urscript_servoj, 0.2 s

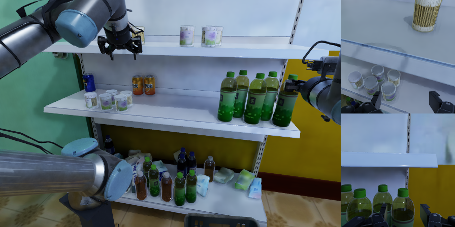R joints 127 -98 105 -2 113 2, 432 -116 756, 97 25 -7, 25 -97 0, 56. L joints -93 -38 -116 -77 120 -210, 240 473 823, 58 46 -67, 62 -78 0, 80. Camera -292 -57 908, 78 48 -40, 52 -86 -1
servoj([2.2234, -1.7091, 1.8303, -0.0401, 1.9734, 0.0320]) # right
rq_move(92) # right
servoj([-1.6180, -0.6581, -2.0192, -1.3363, 2.0857, -3.6670]) # left
rq_move(23) # left

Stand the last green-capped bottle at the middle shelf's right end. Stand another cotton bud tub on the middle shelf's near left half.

servoj([2.2270, -1.7163, 1.8330, -0.0379, 1.9782, 0.0345]) # right
servoj([-1.7263, -0.7944, -1.7205, -1.4865, 2.1233, -3.6831]) # left
